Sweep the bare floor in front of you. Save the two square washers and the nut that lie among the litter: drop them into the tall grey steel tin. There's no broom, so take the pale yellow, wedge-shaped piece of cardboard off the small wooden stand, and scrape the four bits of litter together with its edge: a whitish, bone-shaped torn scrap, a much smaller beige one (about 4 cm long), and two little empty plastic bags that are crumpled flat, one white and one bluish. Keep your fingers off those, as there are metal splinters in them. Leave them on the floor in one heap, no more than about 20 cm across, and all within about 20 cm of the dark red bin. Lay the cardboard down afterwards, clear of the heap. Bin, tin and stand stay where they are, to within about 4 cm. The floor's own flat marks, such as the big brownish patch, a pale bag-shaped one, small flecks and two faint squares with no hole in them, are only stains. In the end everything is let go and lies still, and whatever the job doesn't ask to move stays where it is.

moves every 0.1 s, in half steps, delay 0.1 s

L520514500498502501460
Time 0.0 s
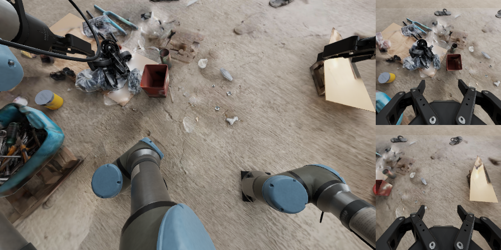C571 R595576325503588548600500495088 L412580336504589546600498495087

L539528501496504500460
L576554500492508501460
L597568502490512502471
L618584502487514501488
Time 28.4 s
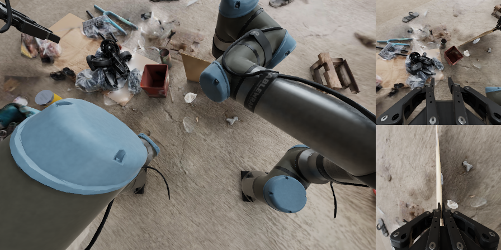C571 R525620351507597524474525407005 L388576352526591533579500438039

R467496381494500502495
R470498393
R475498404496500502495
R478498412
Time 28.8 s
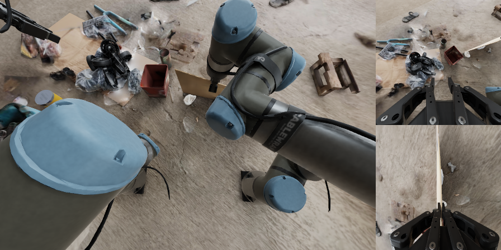C571 R519619332506597522474522406005 L388576352526591533579500438039

R478498412496500502495
R480496422
R482496432
R490498461
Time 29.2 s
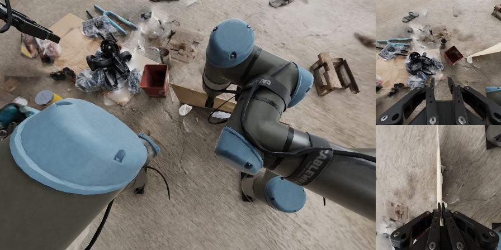C571 R515619317505598520474521406005 L388576352526591533579500438039

R497500482
hold
hold
R506488519
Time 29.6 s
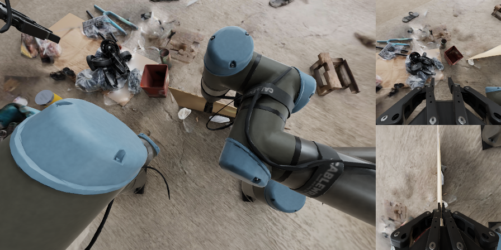C571 R515618316505598520474521406004 L388576352526591533579500438039

R512476538
R522464547494486500496
R527460538490474502497
R548456525481452501497
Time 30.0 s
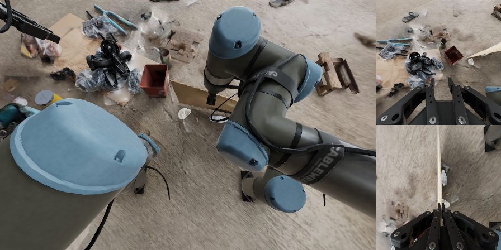C571 R518613322504598517481518403004 L388576352526591533579500438039

R562456517477438501497
R577462508475422498497
R585468505477418497497
R591476500480416493497
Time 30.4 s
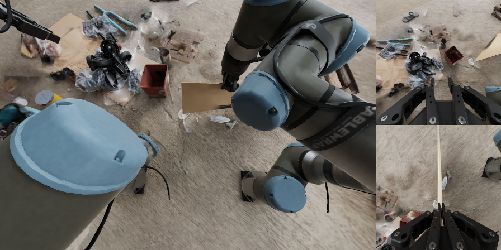C571 R531607325500600503526503403004 L388576352526591533579500438039

R595482499479418492497
R597494494480418489497
R599500493481418486497
R598514491482418479497
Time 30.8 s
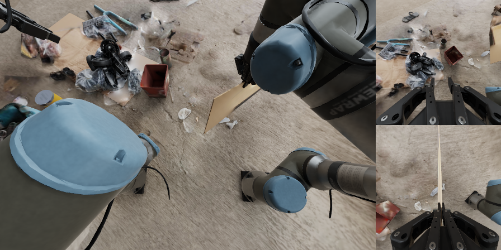C571 R549605324509599492571488430004 L388576352526591533579500438039

R595522493483420475497
R571538494482436468497
R550548496483454466497
R506554504490476472497
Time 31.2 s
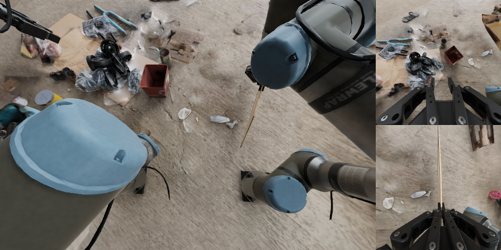C571 R563611323531594489589467468004 L388576352526591533579500438039

R478552509494488481497
R444542517497496493497
R432532520
R425524523
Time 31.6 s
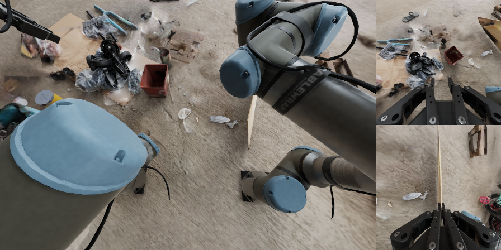C571 R554620326539591488587459474004 L388576352526591533579500438039

R424520521502500504497
R431510521504500509497
R434500519506502515497
R427494522504502516497
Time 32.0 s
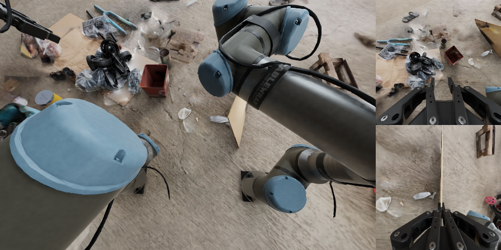C571 R542622329534594490589465472005 L388576352526591533579500438039

R413492526504500514496
R400490530504498514496
R398488530504500514495
R396488531504500514495
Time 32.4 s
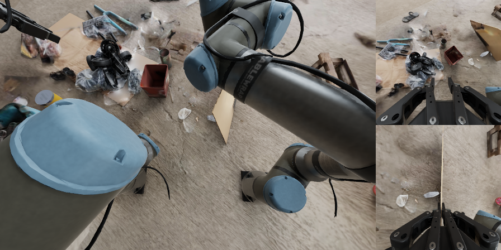C571 R527621334527596492592472472005 L388576352526591533579500438039

R396490531504500514495
R391492531505500513495
R390492532505500511495
R388492532504500509495
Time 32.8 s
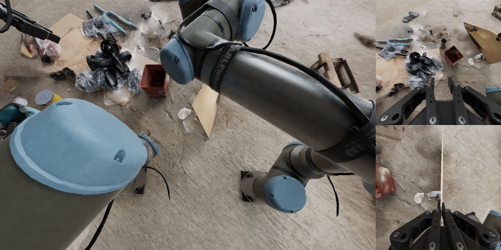C571 R508619340520598494594480471006 L388576352526591533579500438039

R388494532502500510495
R388494532502500510495
R388494532502500510495
R400496530503500507495
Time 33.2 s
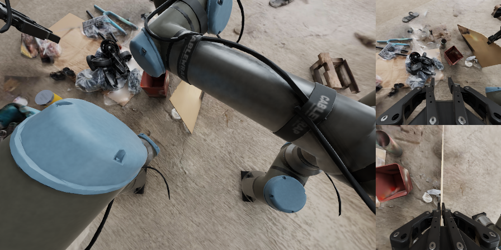C571 R488618346514599496595486471006 L388576352526591533579500438039

R409498526
R414498523502500504495
R414498523
R424498521
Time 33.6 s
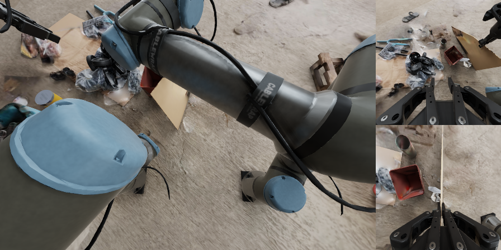C571 R470618351511599497595488471006 L388576352526591533579500438039

R432496520
R461496510
R482498503
hold
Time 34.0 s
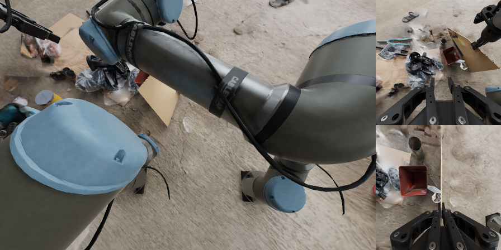C571 R464617354511599497595489471005 L388576352526591533579500438039

hold
hold
R503498497498500494496
R508498494495500487496
R527488491495500489496
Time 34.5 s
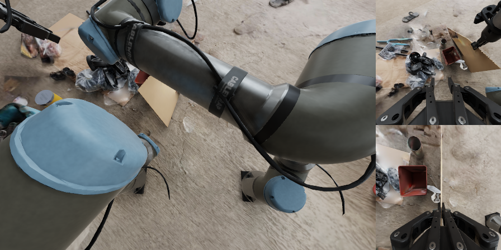C571 R464617353514599496595485471004 L388576352526591533579500438039

R541478489500500494497
R554474488498494490497
R555476492497490482497
R561492500491478465497
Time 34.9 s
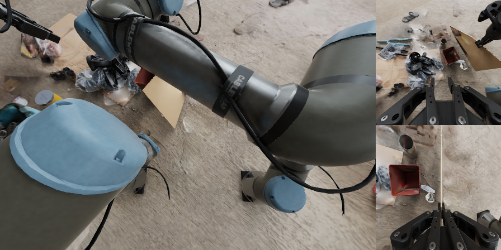C571 R474614351525597494594474476004 L388576352526591533579500438039

R564504508490472452497
R572524515491462437497
R578534519493460433497
R585556527500454433497
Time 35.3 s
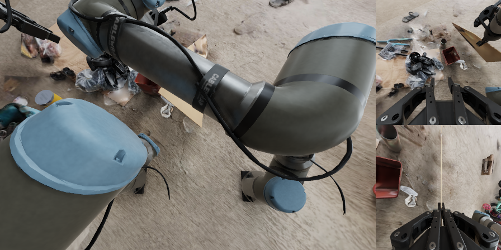C571 R486617353556583497583444496004 L388576352526591533579500438039

R588566534503452436497
R597584539510444441497
R599592543512440447497
R599598543516434456497
